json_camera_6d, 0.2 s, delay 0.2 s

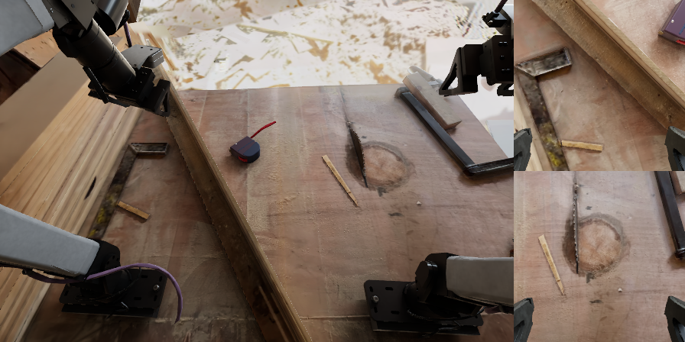R 364 -136 401, 3 12 99, 100 2 -3, 90. L -234 -136 506, 8 31 95, 95 26 -16, 90. Camera 571, -2 -59 -81
{"right": {"position": [0.364, -0.136, 0.401], "rotation": [0.022, -0.992, 0.124, 0.999, 0.018, -0.035], "gripper": 0.090}, "left": {"position": [-0.234, -0.136, 0.506], "rotation": [0.299, -0.914, 0.275, 0.951, 0.262, -0.164], "gripper": 0.090}}

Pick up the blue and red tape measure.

{"right": {"position": [0.364, -0.136, 0.401], "rotation": [0.022, -0.992, 0.124, 0.999, 0.018, -0.035], "gripper": 0.090}, "left": {"position": [-0.180, -0.126, 0.554], "rotation": [0.435, -0.834, 0.340, 0.898, 0.374, -0.232], "gripper": 0.090}}
